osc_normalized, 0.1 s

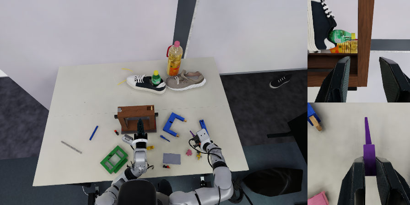R 323 -298 44, 65 30 -70, 42 -91 0, 11. L 367 4 218, 100 1 2, -2 0 100, 32. Camera 36 -40 1035, 47 -3 -88, -5 -100 1

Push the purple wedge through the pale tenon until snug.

[0.006, -0.003, 0.005, -0.009, -0.011, 0.008, 1.00, 0.000, 0.000, 0.000, 0.000, 0.000, 0.000, 0.12]
